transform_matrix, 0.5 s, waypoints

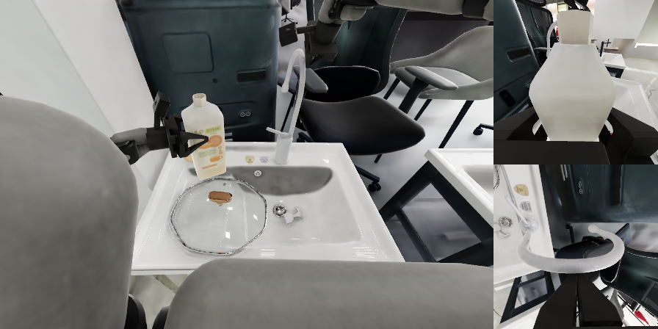R 664 -112 304, 46 6 -88, 88 2 47, 0. L 483 190 189, 44 -88 -15, -89 -45 0, 61. Base. Camera 65 58 500, 69 2 -72, 2 -100 0
right matrix: -0.049 0.884 0.464 0.664 0.998 0.022 0.063 -0.112 0.045 0.466 -0.884 0.304; gripper: 0.000
left matrix: 0.064 -0.894 0.444 0.483 -0.132 -0.448 -0.884 0.190 0.989 -0.002 -0.147 0.189; gripper: 0.061
base: 0.000 0.000 0.000

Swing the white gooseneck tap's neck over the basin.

right matrix: -0.156 0.894 0.419 0.669 0.985 0.110 0.133 -0.067 0.072 0.434 -0.898 0.307
left gripper: 0.020
base: 0.000 0.000 -0.004
